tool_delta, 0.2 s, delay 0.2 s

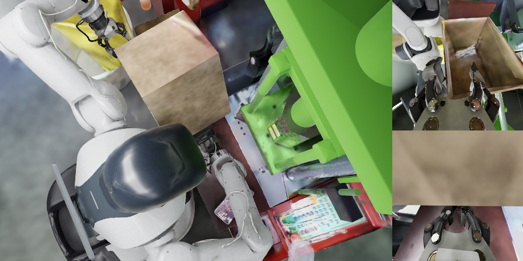R 4 1537 258, -53 26 81, 84 0 55, 0. L -253 1301 495, 49 73 -47, 79 -14 60, 59. Camera 1691, 0 99 15, 100 0 0

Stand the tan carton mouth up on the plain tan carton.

R500500500500500500500 L502471541506480494506
